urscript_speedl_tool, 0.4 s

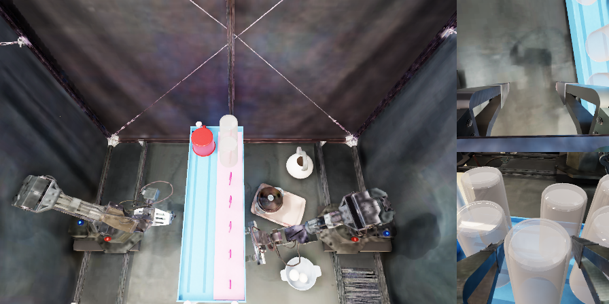R 1 1062 114, -96 21 -19, -20 -2 98, 62. L -279 1130 253, 28 89 36, 96 -23 -18, 62. Camera 1213, -1 90 43, 100 1 0

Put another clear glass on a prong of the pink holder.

speedl(in_tool([-0.016, -0.001, 0.003, 0.01, 0.01, -0.01]), a=5) # right
rq_move(88) # right
speedl(in_tool([0.000, 0.000, 0.000, 0.00, 0.00, 0.00]), a=5) # left
rq_move(2) # left
